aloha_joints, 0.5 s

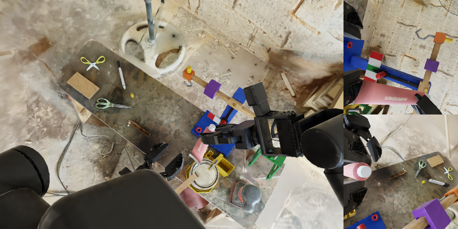R joints -66 -34 67 -98 -80 69 18, 370 41 328, -18 65 -74, 83 -30 -47, 29. L joints 35 18 -30 -95 15 -38 20, 287 111 210, 98 -10 -15, -5 -95 29, 53. Camera 148 18 995, 29 21 -93, 58 -81 0
[0.615, 0.309, -0.532, -1.662, 0.255, -0.671, 0.346, 0.65, -1.158, -0.587, 1.166, -1.719, -1.405, 1.200, 0.307, 0.35]

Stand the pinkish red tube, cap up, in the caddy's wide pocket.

[0.613, 0.298, -0.566, -1.730, 0.355, -0.583, 0.497, 0.66, -1.218, -0.757, 1.107, -1.885, -1.412, 1.217, 0.389, 0.00]
